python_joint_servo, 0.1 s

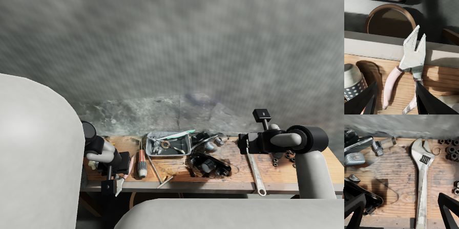R joints 25 18 11 -149 37 89 19, 418 -222 156, 53 3 -85, 3 -100 -1, 89. L joints -36 67 -65 -102 -72 -39 -33, 356 259 58, 2 -7 -100, -9 99 -8, 47. Torso joints 562. Base. Camera 64 60 671, 70 1 -71, 0 -100 -1
right.servo_j([0.429, 0.319, 0.194, -2.605, 0.641, 1.555, 0.334])
right.gripper.move(0.089)
left.servo_j([-0.620, 1.170, -1.137, -1.772, -1.259, -0.689, -0.583])
left.gripper.move(0.047)
torso.move(0.562)
base.move(0.000, 0.000, 0.000)

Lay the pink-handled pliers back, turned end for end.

left.servo_j([-0.619, 1.197, -1.145, -1.779, -1.309, -0.706, -0.541])
left.gripper.move(0.048)
